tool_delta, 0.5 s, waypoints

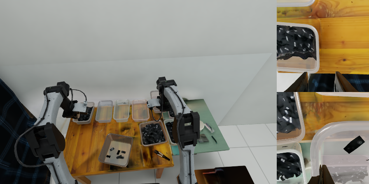R 130 757 534, -1 100 9, -9 -9 99, 2. L -403 727 485, 6 99 11, 5 10 -99, 32. Camera 887, -2 74 68, 100 3 0

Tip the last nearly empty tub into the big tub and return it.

R502499495499501501498 L500500500500500500500
